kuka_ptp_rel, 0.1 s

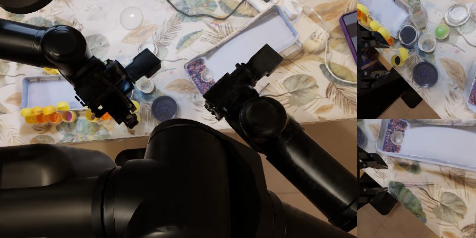R joints 45 -50 2 -135 -121 5 -78, 166 -278 57, 0 2 -100, -78 -63 -1, 44. L joints -68 11 -110 -103 153 41 78, 170 -13 87, -13 16 -98, -76 -64 -1, 52. Camera 35 -278 811, 15 17 -97, -7 -98 -18

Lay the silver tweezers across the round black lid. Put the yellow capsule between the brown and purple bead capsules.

R: PTP_REL {A1 0.59, A2 -1.36, A3 -1.79, A4 1.62, A5 -1.45, A6 1.76, A7 1.99}
R: GRIP(25.4)
L: PTP_REL {A1 0.48, A2 -0.36, A3 -0.23, A4 1.35, A5 -1.00, A6 0.87, A7 -1.17}
L: GRIP(46.2)
